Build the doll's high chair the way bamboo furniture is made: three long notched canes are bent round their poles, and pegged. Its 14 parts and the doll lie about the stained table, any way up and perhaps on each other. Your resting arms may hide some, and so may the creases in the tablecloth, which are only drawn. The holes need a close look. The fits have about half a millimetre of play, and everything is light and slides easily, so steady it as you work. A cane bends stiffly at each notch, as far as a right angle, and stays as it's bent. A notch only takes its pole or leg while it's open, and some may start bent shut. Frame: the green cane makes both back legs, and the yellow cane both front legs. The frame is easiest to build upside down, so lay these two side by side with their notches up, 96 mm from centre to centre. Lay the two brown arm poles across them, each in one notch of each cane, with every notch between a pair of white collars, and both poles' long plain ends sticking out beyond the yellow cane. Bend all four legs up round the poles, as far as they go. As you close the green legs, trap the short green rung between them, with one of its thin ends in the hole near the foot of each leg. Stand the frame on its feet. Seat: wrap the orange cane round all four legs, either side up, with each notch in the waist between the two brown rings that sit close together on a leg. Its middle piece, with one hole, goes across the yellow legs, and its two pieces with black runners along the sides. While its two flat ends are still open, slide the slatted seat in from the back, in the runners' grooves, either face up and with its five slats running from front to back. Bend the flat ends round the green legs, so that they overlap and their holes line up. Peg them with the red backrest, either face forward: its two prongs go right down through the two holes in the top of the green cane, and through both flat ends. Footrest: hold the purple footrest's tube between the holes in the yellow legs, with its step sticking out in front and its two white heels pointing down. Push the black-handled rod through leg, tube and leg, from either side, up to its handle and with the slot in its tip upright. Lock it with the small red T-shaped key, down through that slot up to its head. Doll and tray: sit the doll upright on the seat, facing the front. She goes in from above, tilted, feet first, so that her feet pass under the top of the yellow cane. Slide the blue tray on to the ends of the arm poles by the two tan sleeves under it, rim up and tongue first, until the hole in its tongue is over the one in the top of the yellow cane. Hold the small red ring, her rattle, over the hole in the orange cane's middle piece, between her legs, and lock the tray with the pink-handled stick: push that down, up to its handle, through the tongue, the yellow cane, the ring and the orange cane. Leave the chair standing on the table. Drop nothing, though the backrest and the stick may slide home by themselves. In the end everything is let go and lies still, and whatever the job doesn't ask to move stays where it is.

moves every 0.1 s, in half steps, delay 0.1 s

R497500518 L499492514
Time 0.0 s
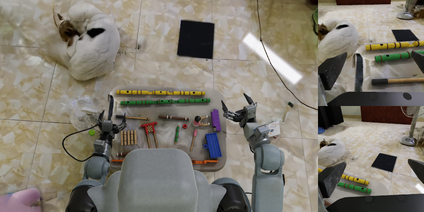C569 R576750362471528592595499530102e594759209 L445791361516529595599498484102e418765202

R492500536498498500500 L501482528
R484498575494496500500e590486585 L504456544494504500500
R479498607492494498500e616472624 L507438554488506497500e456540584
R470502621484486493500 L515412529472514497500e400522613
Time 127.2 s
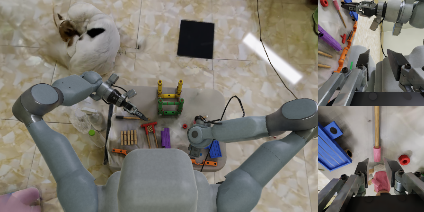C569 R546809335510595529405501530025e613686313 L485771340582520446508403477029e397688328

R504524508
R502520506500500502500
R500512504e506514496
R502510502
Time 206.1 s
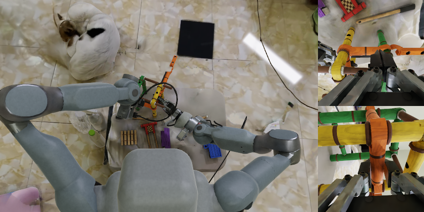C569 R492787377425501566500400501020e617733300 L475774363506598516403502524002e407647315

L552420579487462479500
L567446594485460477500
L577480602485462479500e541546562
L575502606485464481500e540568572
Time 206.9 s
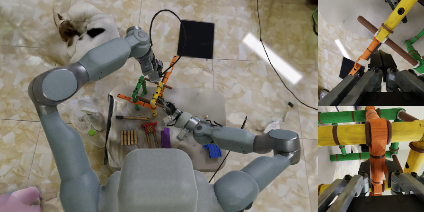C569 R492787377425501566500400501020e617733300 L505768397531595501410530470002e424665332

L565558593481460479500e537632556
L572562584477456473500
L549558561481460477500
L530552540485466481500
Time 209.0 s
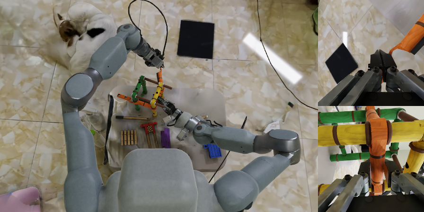C569 R492787377425501566500400501020e617733300 L504789418550586500435538434002e425699341

L456504492
L457504488e457510488
L457504486e455510486
L465502480
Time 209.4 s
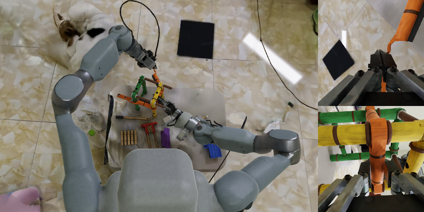C569 R492787377425501566500400501020e617733300 L495789417550587500435538434002e417699339

L465504476
L465502476
L465502474
L467502472
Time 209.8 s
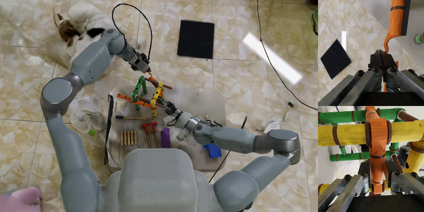C569 R492787377425501566500400501020e617733300 L488789412550586500435538434002e408699335

L469502470e457506480
L475504473e463508482
L487502475
L491504480
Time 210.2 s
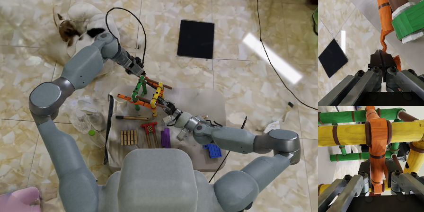C569 R492787377425501566500400501020e617733300 L482789407550587500435538434002e401698332

L491502484
L491502486
L491502486
L489502485
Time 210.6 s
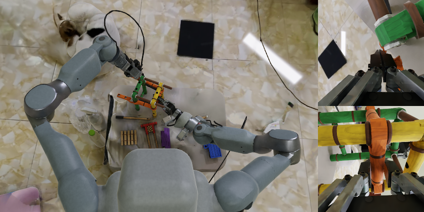C569 R492787377425501566500400501020e617733300 L481789404550586500435538434002e398698330

L489502487
L492504492
L494504496
L496504498
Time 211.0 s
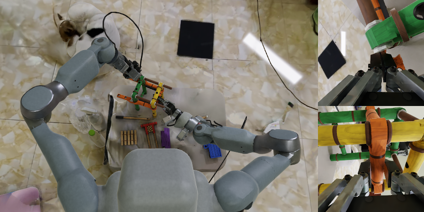C569 R492787377425501566500400501020e617733300 L480789403550586500435538434002e396698329

L496504498
L496504498
L496504498
L496504500
L496504500
L496504500
L496504500
L496504500
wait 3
L496492504
L492480510
L486466509
L486458507
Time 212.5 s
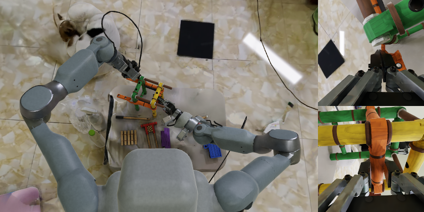C569 R492787377425501566500400501020e617733300 L477787403549587499434536434002e395697328

L490464505
L498474502
L506484498
L508488500
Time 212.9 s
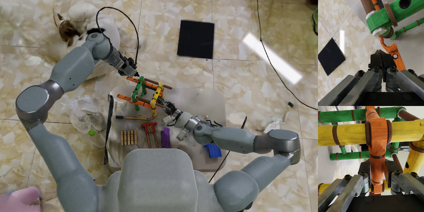C569 R492787377425501566500400501020e617733300 L475783404549587500434537434002e394695327

L508492500
L508492500
L508492500
L508492500
L506494500
L504496500
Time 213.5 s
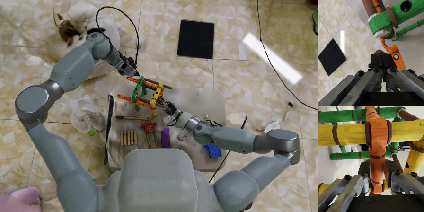C569 R492787377425501566500400501020e617733300 L475782404549587500434537434002e394695327

hold
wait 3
R500498500502500504490
R502498500504500508490
R500498500503500510490
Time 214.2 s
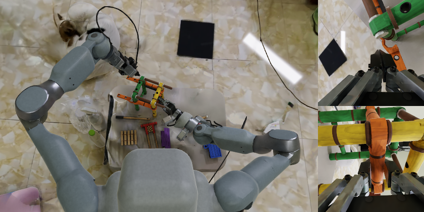C569 R492787377425498566503400500020e616734300 L476782404550587500434537434002e394695327

R500498502502500508490
hold
hold
hold
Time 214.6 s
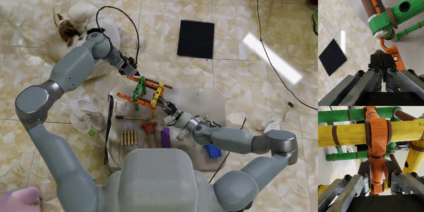C569 R492786377425495566506400499020e616735300 L476782404550587500434537434002e394695327

hold
R498504498
R498504498
R500504498
R500504498
R500504498
R500502498
R502502498
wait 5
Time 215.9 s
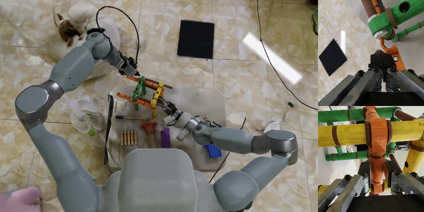C569 R492786377425495566506400499020e616735300 L476782404550587500434537434002e394694327

hold
L486496499500504502500
L474494499500506504500
L437482481497516510500
L406472457497526516500
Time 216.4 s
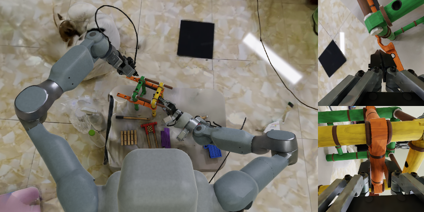C569 R492786377425495566506400499020e616735299 L470780401547588495428534440002e392693326

L416470428497530520506
L441478395497534522506
L474498373497536520507e458484460
L489512365497534518506e462490464
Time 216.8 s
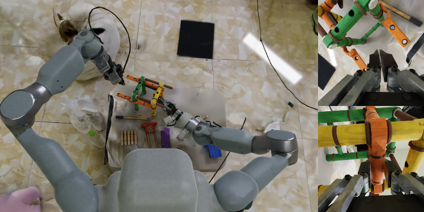C569 R492786377425495566506400499020e616735299 L456776383531594485412522457006e386688320

L507534364495532518507
L513548370495532518505
L514574381495530516500
L513592393495528516500
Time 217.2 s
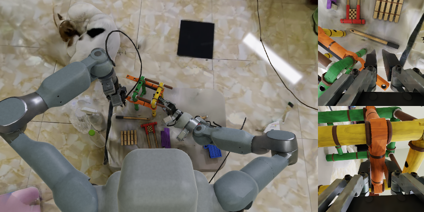C569 R492786377425495566506400499020e616735299 L458785358515596479403510477013e383688317

L511606408493526516500
L510612424493524514500e536528536
L502588452496514510500e531520530
L496560470498508506500
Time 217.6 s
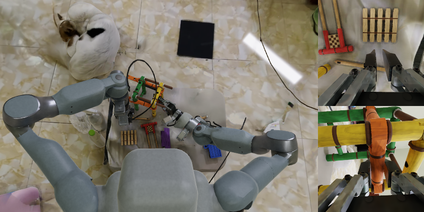C569 R492786377425495566506400499020e616735299 L461805344503597474400501492013e387693321

L497530490
L498512492
L498504498
hold
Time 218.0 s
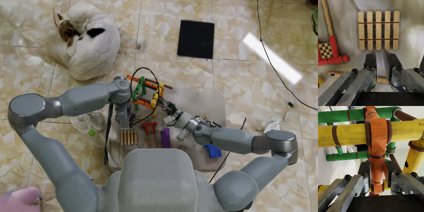C569 R492786377425495566506400499020e616735299 L460809343501597474400500493013e388695323

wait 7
L500512496
L498522494
L498524492
L498520494
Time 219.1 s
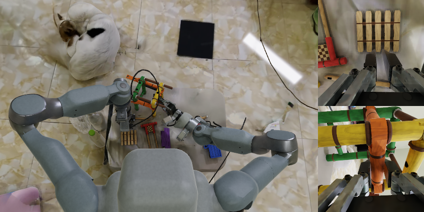C569 R492786377425495566506400499020e616735299 L460812342501597474400500494013e388696323

L500510498
L500510500e508498506
L500512500e510498506
L496512500
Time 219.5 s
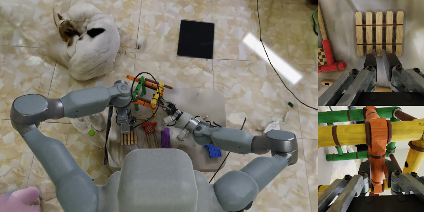C569 R492786377425495566506400499020e616735299 L460815340502597474400500494013e389697324

L498512500
L500510500
L500506500498500502487
L500502502500500502487
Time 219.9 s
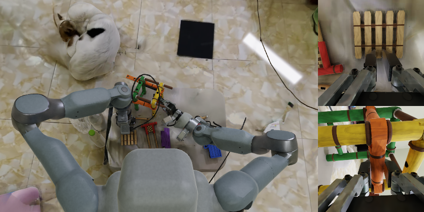C569 R492786377425495566506400499020e616735299 L460817340501597474400499494010e389698324

L500500502500500500490
L498500502500500500490
L498500502500500500491
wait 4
L498492502
L500482500
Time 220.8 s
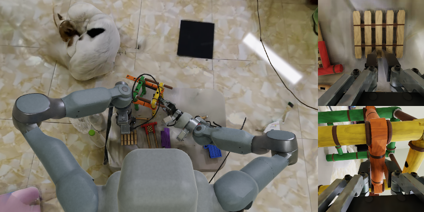C569 R492786377425495566506400499020e616735299 L460817341501596474400499494010e389697324

L496456500500498500491
L494438502500496500491
L467416516502484498490
L443402521502472498490
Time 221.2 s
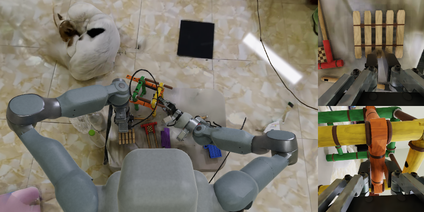C569 R492786377425495566506400499020e616735299 L456805340502596473401499488010e385692319

L438400547504464500490
L451404564504462500490
L463416590504458500490
L474428609504454500490e514454503
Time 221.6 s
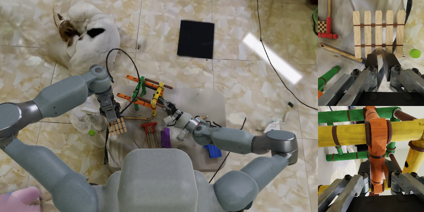C569 R492786377425495566506400499020e616735299 L445787352509596475408498461010e379684312

L492446622504454500490e535456526
L498458628504452502490
L510476629502450502490
L518488629502448500490
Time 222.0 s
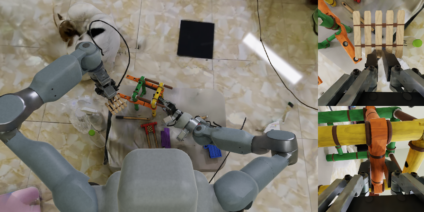C569 R492786377425495566506400499020e616735299 L445778376516597481427499432010e385679317

L522502611502444500490
L521512597504440500490e544502534
L513514555502458500490e527496519
L501512520500474502490
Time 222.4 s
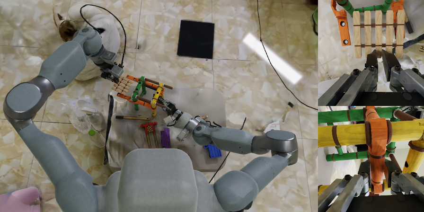C569 R492786377425495566506400499020e616735299 L448780394522597489457500410010e393679324

L500504506500488500490
hold
hold
hold
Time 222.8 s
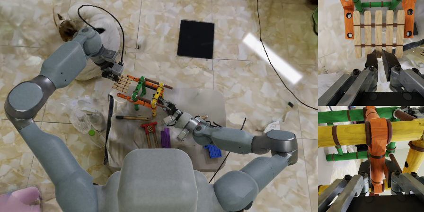C569 R492786377425495566506400499020e616735299 L448781395523597491462500407010e394680324

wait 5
L502508500
L502516500
L500522496
L498520496
L498518496
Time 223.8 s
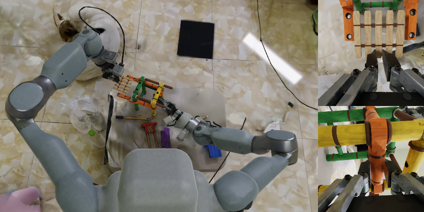C569 R492786377425495566506400499020e616735299 L449783395523597491462500407010e394680325

L500516498
L502518496e510494504
L502514498e510490504
L498504498
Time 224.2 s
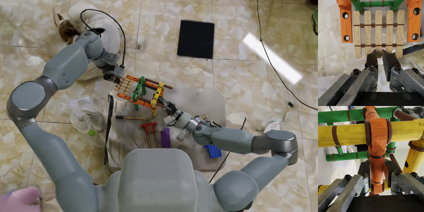C569 R492786377425495566506400499020e616735299 L449787394523597490462500407010e395680325

hold
hold
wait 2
L506500498
L510500497500498502490
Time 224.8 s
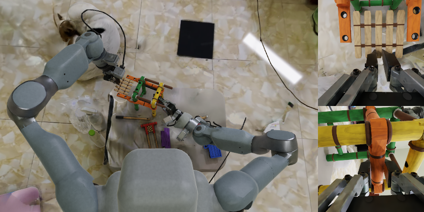C569 R492786377425495566506400499020e616735299 L449786394523597491462500407010e395680325

L512500495
L512500495
L512500495
L512500495
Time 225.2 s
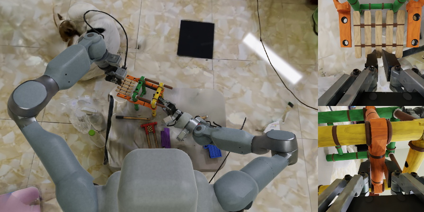C569 R492786377425495566506400499020e616735299 L451787393522597491463499407010e396679326

L514500495
L514500497
L514498497
L514498497
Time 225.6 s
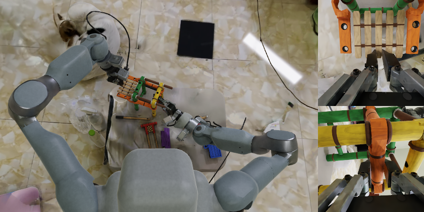C569 R492786377425495566506400499020e616735299 L454787392522597491463499407010e396679326

L514498495e510488503
L514498497e510488503
L508500496
L510500495
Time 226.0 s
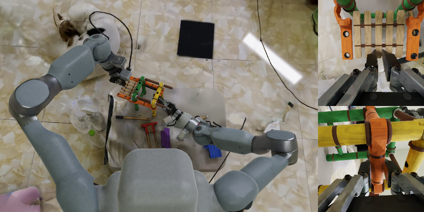C569 R492786377425495566506400499020e616735299 L456786391522597491463500407010e398678326

L512500495
L508500496
hold
hold
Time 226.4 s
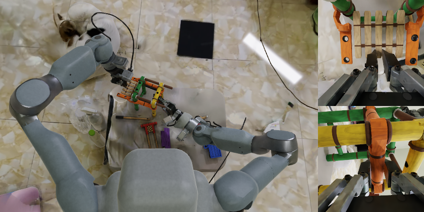C569 R492786377425495566506400499020e616735299 L458787390522597491463499407010e398677327

hold
hold
hold
L500498502
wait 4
L506498498498500498490
L512500495
L512502495
L512504493
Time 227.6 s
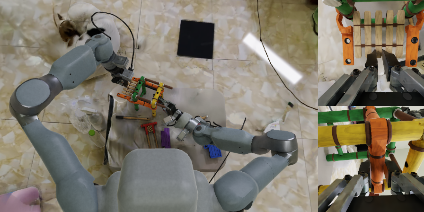C569 R492786377425495566506400499020e616735299 L459786390523597490463499407010e398677327

L514504493
L514504493
L516502493
L516502493
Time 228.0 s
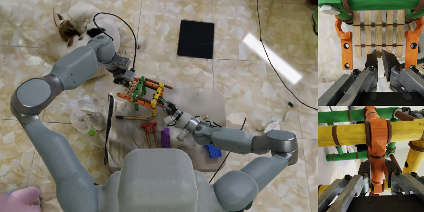C569 R492786377425495566506400499020e616735299 L461786389523597490463499407010e399677327

L514502493
L514502493
L514502493
L514502495
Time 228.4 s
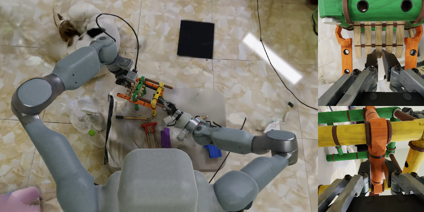C569 R492786377425495566506400499020e616735299 L464786388523597490463499407010e399677327

L514500495
L514500493
L514500493
L514500495
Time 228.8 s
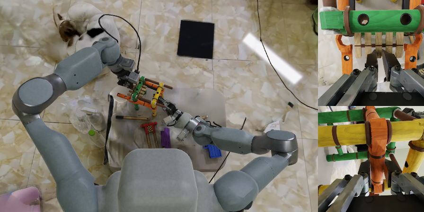C569 R492786377425495566506400499020e616735299 L466786387523597490463499407010e400677328

L514502493
L514502495
L514500493
L514500493
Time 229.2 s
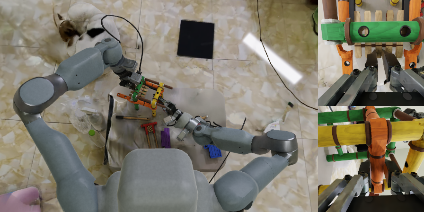C569 R492786377425495566506400499020e616735299 L468786386523597490463499407010e401677328

L512500495
L508500496
L504500498
hold
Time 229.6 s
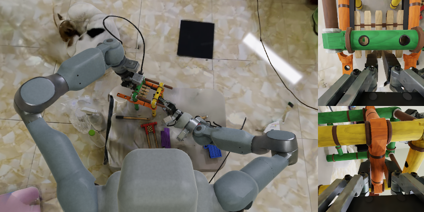C569 R492786377425495566506400499020e616735299 L470786386523597490463499407010e401677328

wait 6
L500500500500500500514
hold
hold
L500502500500500500494
L500502500500500500493
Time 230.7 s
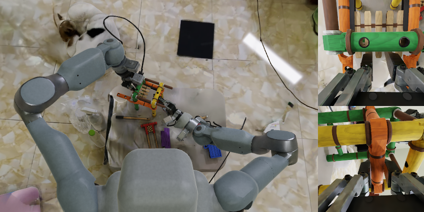C569 R492786377425495566506400499020e616735299 L470786386523597490463499407019e401676328

L500502498500500500494
hold
hold
hold
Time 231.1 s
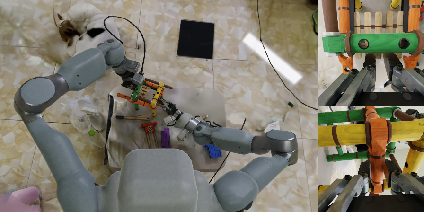C569 R492786377425495566506400499020e616735299 L470786386523597490463499407014e400678328

hold
L492500504495500488500
L488500505489500475500
L477506511487496471500
L480506509487498471500
L480504509487498471500
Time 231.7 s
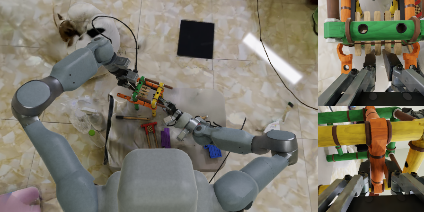C569 R492786377425495566506400499020e616735299 L469786386542589482462499408014e396684327

L481504511487498471500
L486506509493498484492
L490508507498498496492
L500500502
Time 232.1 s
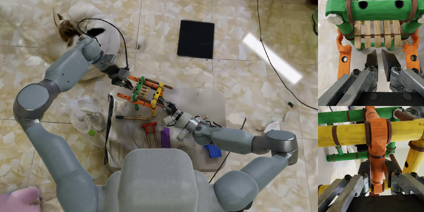C569 R492786377425495566506400499020e616735299 L466787387553582477462499407004e394690327

hold
hold
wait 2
L510500497
L518500493
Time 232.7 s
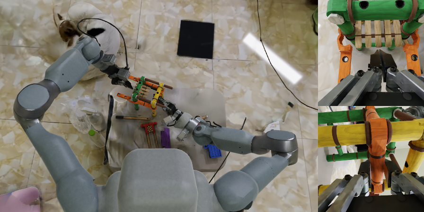C569 R492786377425495566506400499020e616735299 L466787387553582477463499407002e394690327

L525500489
L525498489
L522498491
L518498493
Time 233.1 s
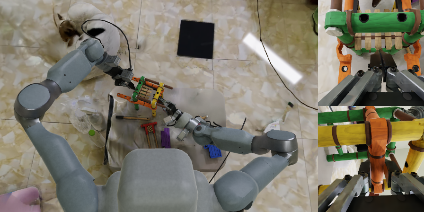C569 R492786377425495566506400499020e616735299 L471787385553582477462498407002e395690327

L514498495
L514498495
L514498495
L516496495
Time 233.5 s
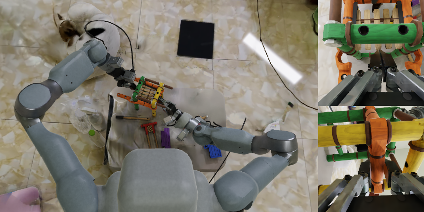C569 R492786377425495566506400499020e616735299 L474787384553582477462499407002e395689328

L510496497e506486502
L506496498e506486502
hold
hold
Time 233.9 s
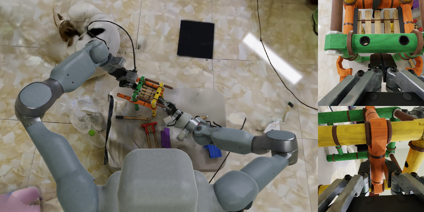C569 R492786377425495566506400499020e616735299 L475787384553582477462499407002e396688328

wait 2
L494496504
R498500500500500498490 L488494505
L480490509
R500498500500500498490 L475488511
